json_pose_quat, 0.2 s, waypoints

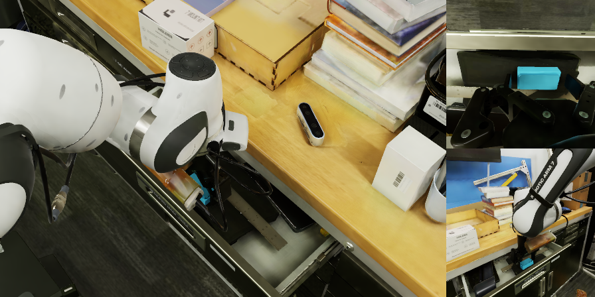R 511 94 246, 0 2 -100, -4 100 2, 88. Camera 174 -367 1168, 38 44 -81, 76 -65 0
{"arm": {"position": [0.511, 0.094, 0.246], "rotation": [0.001, 0.019, -1.000, -0.011], "gripper": 0.088}}

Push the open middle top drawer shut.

{"arm": {"position": [0.517, 0.095, 0.255], "rotation": [0.000, 0.017, -1.000, -0.002]}}
